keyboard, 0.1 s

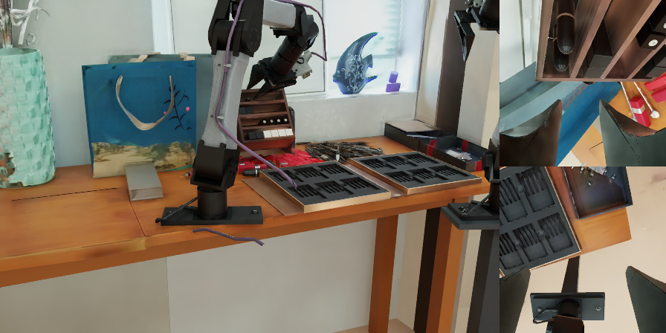R 575 139 1310, -2 87 48, 100 1 2, 87. L 14 244 1412, -40 72 57, 49 69 -53, 33. Camera 444, 0 31 95, 100 0 0

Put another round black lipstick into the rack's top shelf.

L> f3 s6 e3 l3
